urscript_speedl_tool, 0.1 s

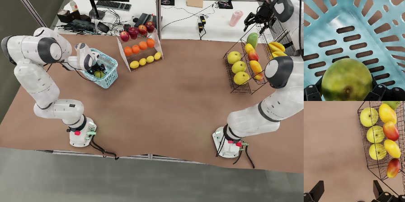R 626 627 784, -2 100 -7, 97 1 -23, 89. L -458 1073 787, 4 100 7, 94 -6 34, 79. Camera 1112, 1 90 44, 100 -1 0

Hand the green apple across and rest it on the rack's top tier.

speedl(in_tool([0.000, 0.000, 0.000, 0.00, 0.00, 0.00]), a=5) # right
rq_move(1) # right
speedl(in_tool([0.008, 0.009, -0.165, 0.00, 0.00, 0.00]), a=5) # left
rq_move(145) # left
